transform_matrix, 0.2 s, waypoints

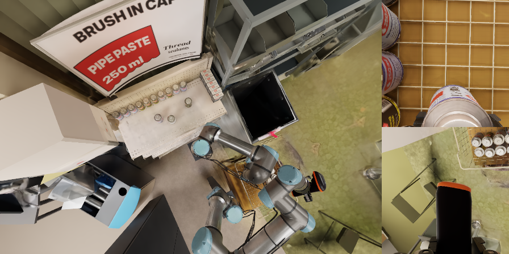R 363 -174 519, 45 -59 -67, 35 81 -48, 40. L 402 -157 -304, -8 -7 -99, -99 11 7, 65. Camera -73 251 1365, 6 14 -99, 90 -44 -1
right matrix: -0.824 0.346 0.448 0.363 0.018 0.807 -0.591 -0.174 -0.566 -0.479 -0.671 0.519; gripper: 0.040
left matrix: -0.102 -0.991 -0.081 0.402 -0.992 0.108 -0.072 -0.157 0.080 0.073 -0.994 -0.304; gripper: 0.065

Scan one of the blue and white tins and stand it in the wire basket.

right matrix: -0.825 0.346 0.447 0.364 0.018 0.806 -0.591 -0.174 -0.566 -0.479 -0.671 0.519; gripper: 0.000
left matrix: -0.108 -0.991 -0.080 0.400 -0.991 0.113 -0.064 -0.155 0.073 0.073 -0.995 -0.308; gripper: 0.025
